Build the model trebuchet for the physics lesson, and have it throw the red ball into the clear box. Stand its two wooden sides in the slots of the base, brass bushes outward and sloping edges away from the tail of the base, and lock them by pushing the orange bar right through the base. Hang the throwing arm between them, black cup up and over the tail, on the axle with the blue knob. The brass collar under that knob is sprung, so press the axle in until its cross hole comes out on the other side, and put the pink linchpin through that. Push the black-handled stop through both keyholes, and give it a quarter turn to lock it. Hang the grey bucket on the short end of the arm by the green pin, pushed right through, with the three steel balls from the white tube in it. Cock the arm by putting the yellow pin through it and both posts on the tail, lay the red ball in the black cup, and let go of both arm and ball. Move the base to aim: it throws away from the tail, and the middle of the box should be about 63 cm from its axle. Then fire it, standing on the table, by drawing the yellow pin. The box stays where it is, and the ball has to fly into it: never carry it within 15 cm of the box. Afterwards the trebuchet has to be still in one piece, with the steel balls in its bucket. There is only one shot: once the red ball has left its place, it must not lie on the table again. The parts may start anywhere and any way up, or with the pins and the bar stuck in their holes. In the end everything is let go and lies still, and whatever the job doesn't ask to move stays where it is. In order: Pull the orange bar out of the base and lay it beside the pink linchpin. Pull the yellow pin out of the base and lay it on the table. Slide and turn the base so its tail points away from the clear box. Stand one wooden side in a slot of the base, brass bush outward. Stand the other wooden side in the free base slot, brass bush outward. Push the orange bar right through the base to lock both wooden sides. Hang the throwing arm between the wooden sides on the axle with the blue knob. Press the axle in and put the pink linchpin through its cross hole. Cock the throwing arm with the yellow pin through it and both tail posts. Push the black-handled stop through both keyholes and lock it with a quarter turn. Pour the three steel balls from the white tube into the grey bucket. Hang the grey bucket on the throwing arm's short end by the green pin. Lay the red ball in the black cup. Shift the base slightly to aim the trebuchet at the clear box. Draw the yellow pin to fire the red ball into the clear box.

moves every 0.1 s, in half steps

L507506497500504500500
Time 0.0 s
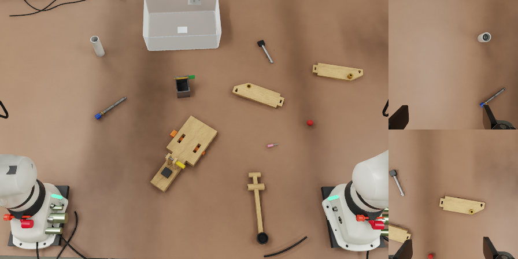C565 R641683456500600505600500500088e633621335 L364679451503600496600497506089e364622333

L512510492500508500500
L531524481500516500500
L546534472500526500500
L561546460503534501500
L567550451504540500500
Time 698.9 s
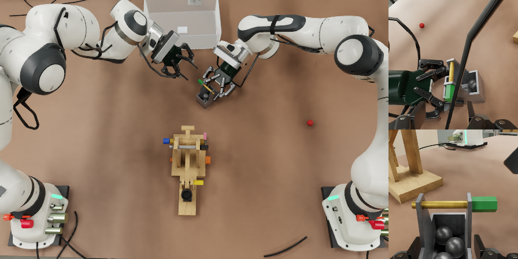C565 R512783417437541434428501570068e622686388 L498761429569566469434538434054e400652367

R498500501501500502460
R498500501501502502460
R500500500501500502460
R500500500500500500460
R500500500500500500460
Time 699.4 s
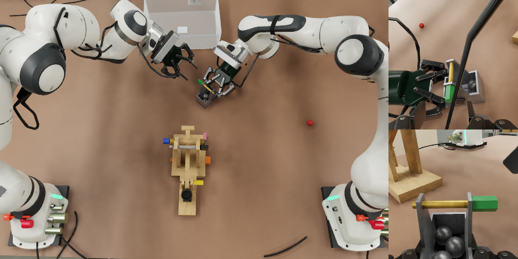C565 R512783417436541435429501570054e622686388 L498761429569566469434537434054e400652367

R500500500500500500460
R500500500500500500460
hold
hold
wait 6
L505506497501500502479
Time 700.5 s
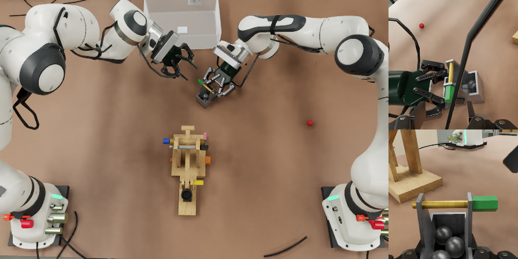C565 R512783417436541435429501570054e622686388 L498761429569566469434537434052e400652366

L513512494501502502479
L524520489501502502482
L532528487501504502493
L535534490
L530534497
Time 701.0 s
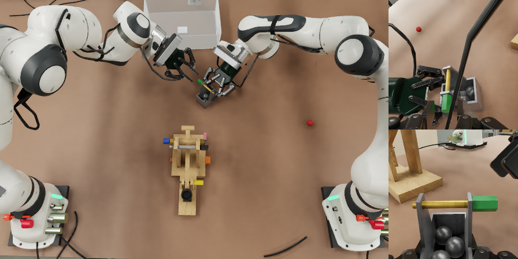C565 R512783417436541435429501570054e622686388 L501762425568565466433537435032e401653366

L529534506
L528532513e507530519
L529532515e506530522
L529532515
L524528518
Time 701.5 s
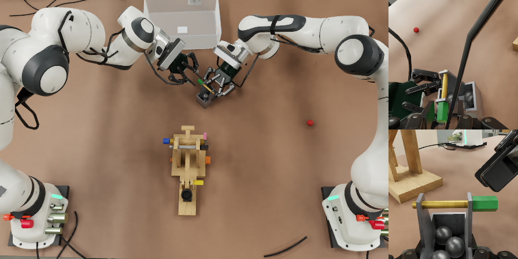C565 R512783417436541435429501570054e622686388 L504764423568565466433537435033e402654367

L521526521
L519526522
L516524521
L515522522
L513520523
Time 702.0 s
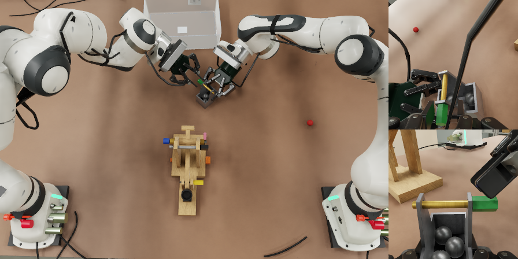C565 R512783417436541435429501570054e622686388 L505766423568565466433537435033e402655368

L513520523
L513520523
L512520521
L511516519
L509512514
L504506509
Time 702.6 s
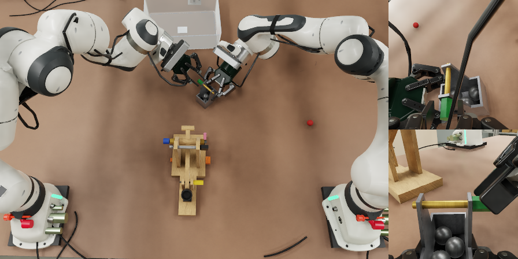C565 R512783417436541435429501570054e622686388 L506768425568566468433538436033e403657369

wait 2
L498496496
L497496495
L497496495
L497498495
L496498495
L496498497
L496498497
L496498497
L496496495
L495496494
L494496492
L492496493
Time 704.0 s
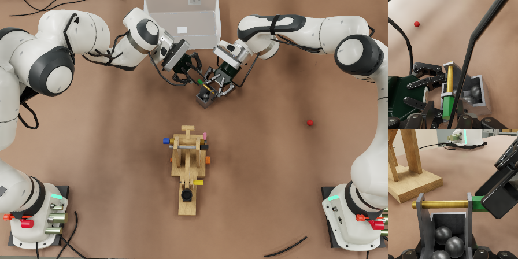C565 R512783417436541435429501570054e622686388 L507768426568566468433537436033e403658369

L492496493
L492496493
L495496494
L495498494
L496498495
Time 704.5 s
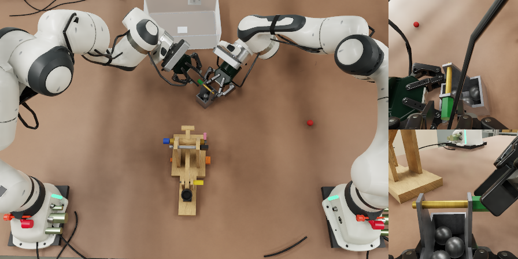C565 R512783417436541435429501570054e622686388 L506768425568566467433537436033e403658369

L496498495
L496498497
hold
hold
hold
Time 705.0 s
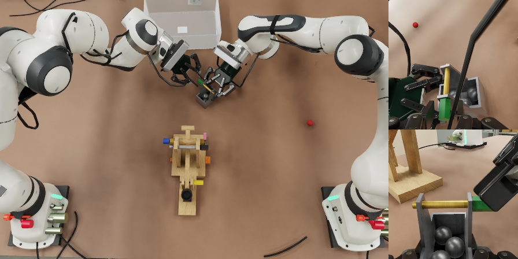C565 R512783417436541435429501570054e622686388 L506768424567566467433537436033e403657369

hold
hold
L501500502502502499468
L503500501502502499468
L503500501502502499471
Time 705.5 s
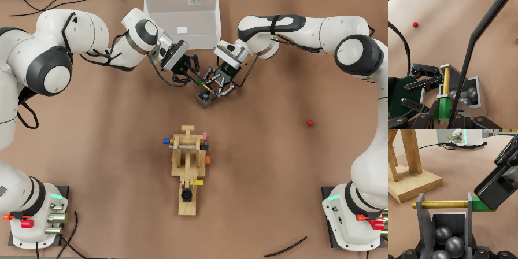C565 R512783417436541435429501570054e622686388 L506768425567566468433537436017e402657369

L501500502502502499481
L500502500500502500487
L500502500500500500487
L500502500500500500487
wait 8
R500502500 L502500504
R500504500 L501498506
R500504500 L497498508
R500504500 L495498509
R500504500 L492498511
R500504500 L491500513
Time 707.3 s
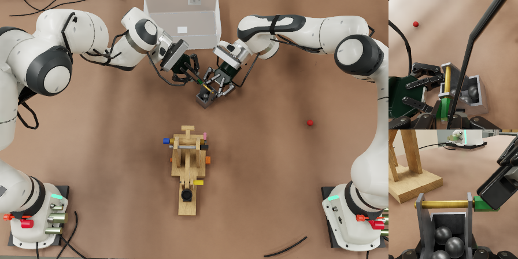C565 R512783417436541435429501570054e622686388 L505768425567567468433537436014e402657369

R500504500 L488500517e483508517
R500504500 L486500518e483510519
R500504500 L485500520
R500504500 L486500522
R500504500 L485498520
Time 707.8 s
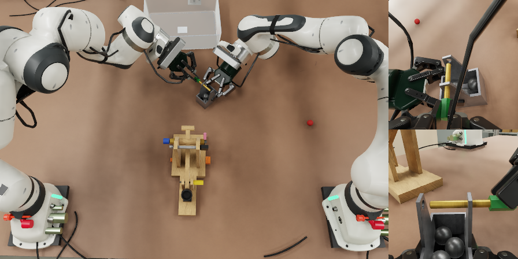C565 R512783417436541435429501570054e622686388 L502768428568567469433537436014e400657370

R500504500 L487498519
R500504500 L485498520
R500504500 L485500520
R500504500 L483500521e477518526
R500504500 L486500522e475520527
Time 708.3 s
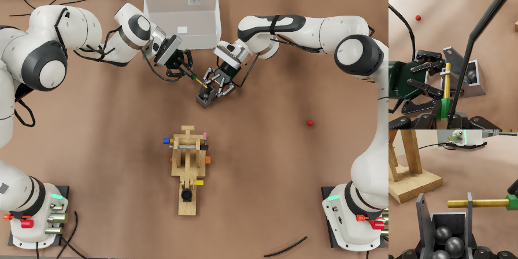C565 R512783417436541435429501570054e622686388 L499767431568567470434538436014e398657371

R500504500 L485500525
R500504500 L484500527
R500504500 L485498525
R500504500 L488498521
R500504500 L494496516
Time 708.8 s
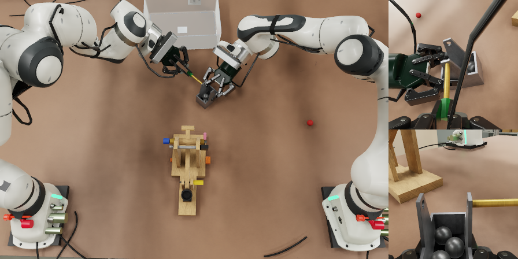C565 R512783417436541435429501570054e622686388 L495768435568567470433538436014e395658373

R500504500 L495498513496504500490
R500504500 L496498515e480520523
R500504500 L496498515e478522524
R500504500 L498496519
R500504500 L498496523495498498490
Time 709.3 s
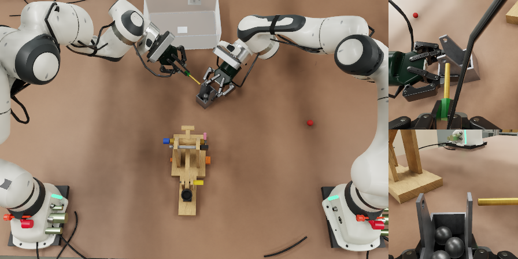C565 R512783417436541435429501570054e622686388 L493768436567567469432538437014e393658375

R500504500 L503494521
R500504500 L507494514
R500504500 L510494511
R500504500 L511494510
R500504500 L511494510
R500504500 L510494511
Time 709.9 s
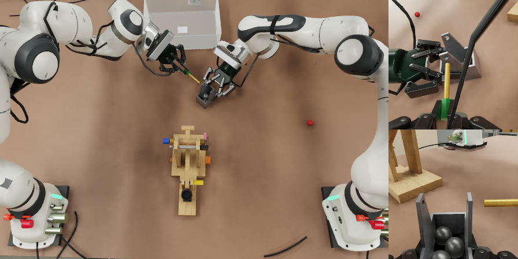C565 R512783417436541435429501570054e622686388 L493768437567567469433538437014e392659376

R500504500 L507494510
R500504500 L504496505
R500504500
R500504500
R500504500
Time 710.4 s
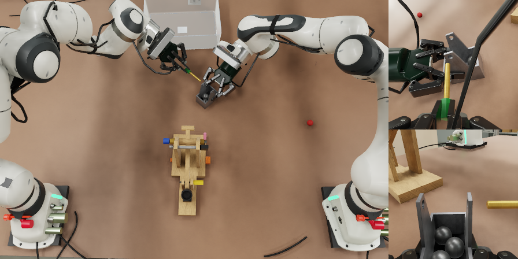C565 R512783417436541435429501570054e622686388 L493768439568566468433537436014e392661377

R500504500
R500504500
R500504500
R500504500
R500504500 L496494502
R500504500 L495488503
R500504500 L489476501
R500504500 L483464497499498503490
R500504500 L472450478499490507490
R500504500 L465440459501484511490
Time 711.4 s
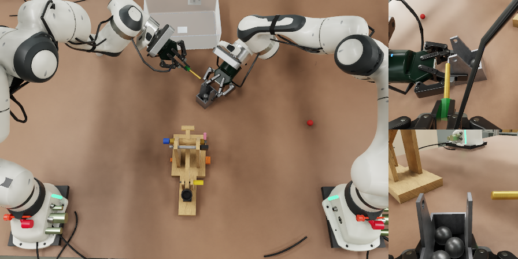C565 R512783417436541435429501570054e622686388 L493765439568566468434537435014e392660377

R500504500 L458442429501478517490
R500504500 L453448409500472520490e468374404
R500504500 L455456404502470519490e471382401
R500504500 L451464397500468520490
R500504500 L446470395500466520490
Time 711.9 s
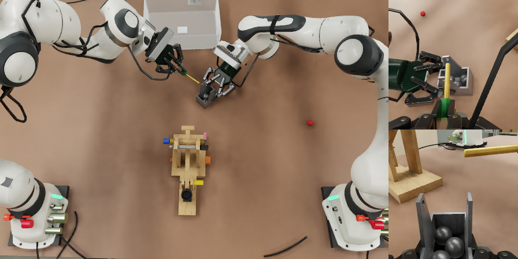C565 R512783417436541435429501570054e622686388 L490755426564572475439529426014e388643364

R500504500 L442472395500464520490
R500504500 L441472393499464521490
R500504500 L440470391499462522490
R500504500 L441470393499462522490
R500504500 L442468395499462521490
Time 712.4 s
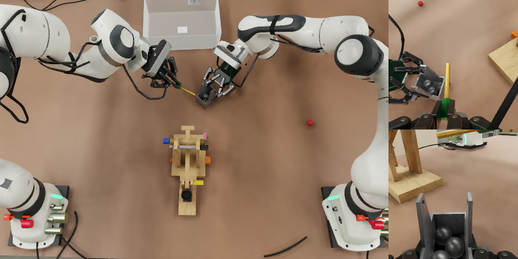C565 R512783417436541435429501570054e622686388 L485751409559579484451519415014e386630347

R500504500 L442468395499464521490
R500504500 L439468398500464520490
R500504500 L440468400500462518490
R500504500 L440468400498462519490
R500504500 L441468402497462517490
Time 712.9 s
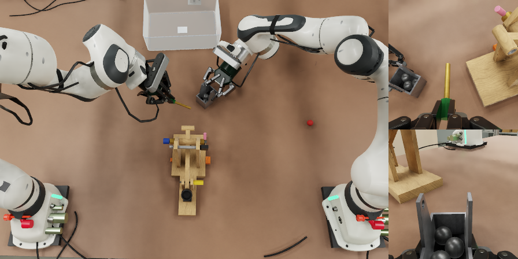C565 R512783417436541435429501570054e622686388 L480746390552585490466509406014e382623328

R500504500 L440468405497464517490
R500504500 L438470410499466516490
R500504500 L438474421499468516490
R500504500 L444480442502474514490
R500504500 L449484453503478512490
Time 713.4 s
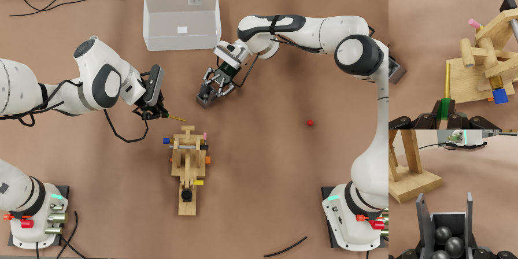C565 R512783417436541435429501570054e622686388 L475742375546589493482501402014e376620311

R500504500 L455486461504482509490
R500504500 L460490466503484507490
R500504500 L464490471503486505490
R500504500 L468492473503488505490
R500504500 L470492479503490505490
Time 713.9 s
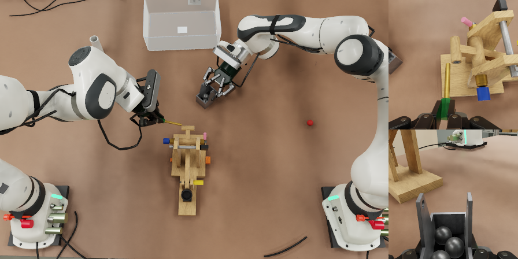C565 R512783417436541435429501570054e622686388 L472740370543590495490500401014e372620303

R500504500 L470492479503492505490
R500504500 L472492478502492504490
R500504500 L471492476502492504490
R500504500 L473494480502494504490
R500504500 L475494485
